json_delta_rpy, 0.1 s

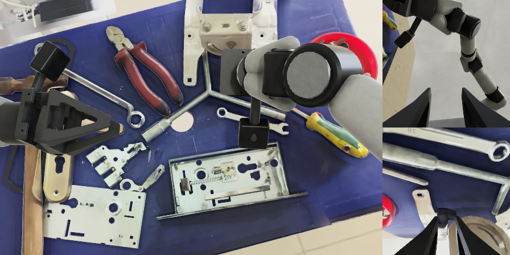R 560 -18 54, 40 0 -92, 1 100 0, 20. L 425 175 187, -1 -100 9, 0 9 100, 34. Camera 292 30 674, 26 7 -96, 5 -100 -6

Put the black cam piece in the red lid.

{"right": {"position": {"x": 0.0, "y": -1.2, "z": -0.5}, "grip": 0.00}, "left": {"grip": 0.39}}
